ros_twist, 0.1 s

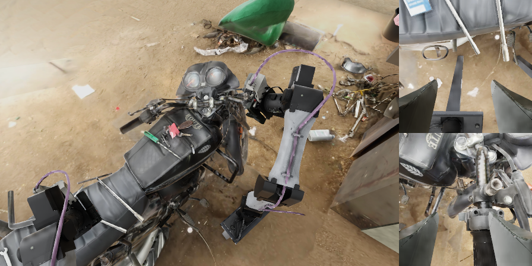R 241 -425 357, 80 16 -59, 38 -88 28, 58. L 289 215 248, 47 -1 -88, 0 -100 1, 62. Camera -5 4 960, 40 -32 -86, -62 -78 0

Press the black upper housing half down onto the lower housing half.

right_twist: {linear: {x: 0.006, y: -0.001, z: 0.009}, angular: {x: -0.02, y: -0.07, z: 0.02}}
right_gripper: {position: 0.058}
left_twist: {linear: {x: 0.000, y: 0.000, z: 0.000}, angular: {x: 0.00, y: 0.00, z: 0.00}}
left_gripper: {position: 0.062}
